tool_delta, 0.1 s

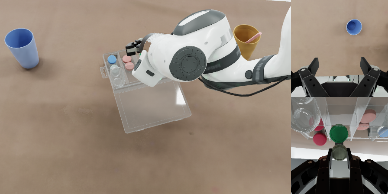R 22 634 598, -23 64 74, -95 2 -31, 31. L -401 355 532, 0 100 -4, 100 0 -6, 87. Camera 711, 4 84 54, 100 -5 0

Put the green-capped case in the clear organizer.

R512503512498501502469 L500500500500500500501
